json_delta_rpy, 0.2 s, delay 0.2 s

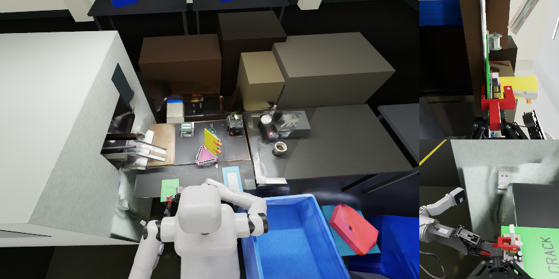R 224 210 75, -8 90 -43, 100 9 0, 0. L 202 249 10, 97 -26 0, 0 0 100, 16. Camera -110 -30 1330, 53 -2 -85, -6 -100 -2

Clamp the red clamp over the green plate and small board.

{"left": {"position": {"x": 0.1, "y": 0.3, "z": -0.2}, "grip": 0.00}}
